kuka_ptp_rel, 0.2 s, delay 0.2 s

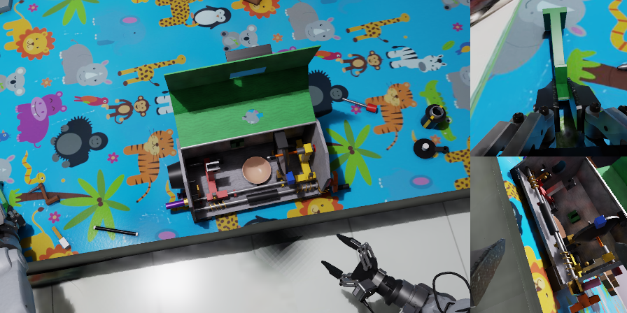R joints -61 35 -44 71 -34 30 57, 306 -189 321, 72 68 -10, 44 -34 83, 100. L joints 32 -45 28 -31 -79 0 5, 573 632 236, 69 22 -69, 31 -95 1, 10. Camera 105 84 1605, 35 -6 -93, -17 -99 0

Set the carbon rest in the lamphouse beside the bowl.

R: GRIP(99.6)
L: PTP_REL {A1 3.20, A2 5.78, A3 -1.00, A4 -11.96, A5 -1.95, A6 0.85, A7 -5.12}
L: GRIP(0.0)
